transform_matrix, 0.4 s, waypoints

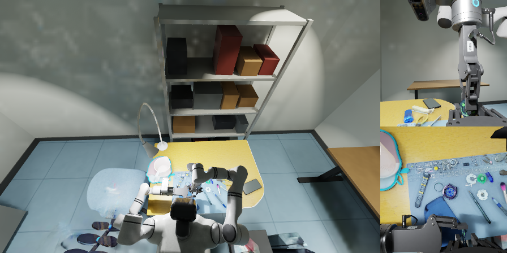R 224 -60 188, 0 0 -100, 0 -100 0, 23. L 224 -52 169, -1 -100 1, -100 1 -1, 36. Camera -66 -17 1199, 64 2 -77, 6 -100 3
right matrix: 1.000 0.003 -0.002 0.224 0.003 -1.000 -0.003 -0.060 -0.002 0.003 -1.000 0.188; gripper: 0.023
left matrix: -0.007 -1.000 -0.005 0.224 0.008 0.005 -1.000 -0.052 1.000 -0.007 0.008 0.169; gripper: 0.036

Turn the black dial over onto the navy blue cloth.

right matrix: 1.000 0.005 -0.002 0.224 0.005 -1.000 -0.004 -0.065 -0.002 0.004 -1.000 0.213; gripper: 0.024
left matrix: -0.008 -1.000 -0.005 0.224 0.009 0.005 -1.000 -0.053 1.000 -0.008 0.009 0.169; gripper: 0.030
